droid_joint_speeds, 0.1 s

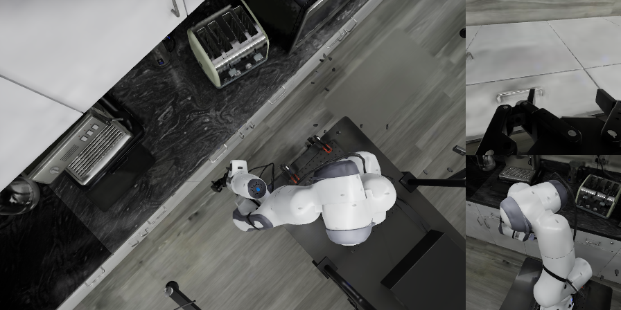R joints 53 20 2 -145 54 195 0, 399 344 -40, 40 19 -90, -1 98 21, 88. Camera 342 318 1239, 7 -6 -100, -70 -72 0

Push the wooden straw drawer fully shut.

done
